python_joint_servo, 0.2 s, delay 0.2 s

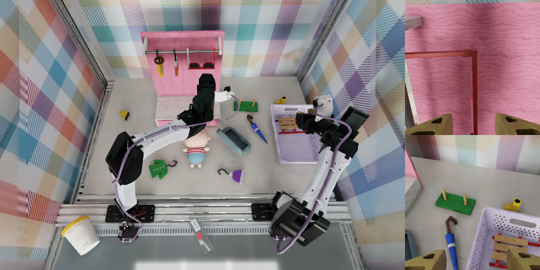R joints -36 59 63 -41 -45 -28, 294 -376 310, 87 22 -43, 25 -97 0, 39. L joints -48 108 86 21 -46 91, 450 -20 335, 100 -5 -2, -1 1 -100, 27. Camera -161 1 954, 50 0 -87, -1 -100 -1
right.servo_j([-0.629, 1.031, 1.105, -0.720, -0.785, -0.488])
right.gripper.move(0.039)
left.servo_j([-0.841, 1.882, 1.503, 0.369, -0.798, 1.582])
left.gripper.move(0.027)

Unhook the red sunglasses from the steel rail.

right.servo_j([-0.629, 1.034, 1.105, -0.721, -0.790, -0.493])
left.servo_j([-0.824, 1.921, 1.561, 0.342, -0.774, 1.602])
left.gripper.move(0.026)
